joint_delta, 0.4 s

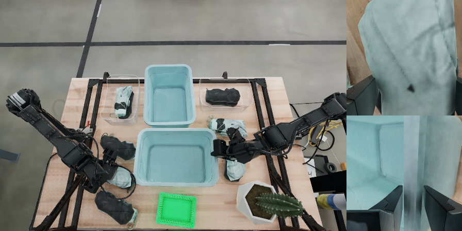R joints 25 70 50 -32 17 109, -87 -149 173, 3 68 -73, -1 -73 -68, 19. L joints -42 69 37 -44 -5 -18, -141 294 66, -11 -24 -97, -91 41 0, 62. Camera -260 7 934, 41 1 -91, 0 -100 -1

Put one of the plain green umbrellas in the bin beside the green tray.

R501499499500500501481 L500489518468500500457
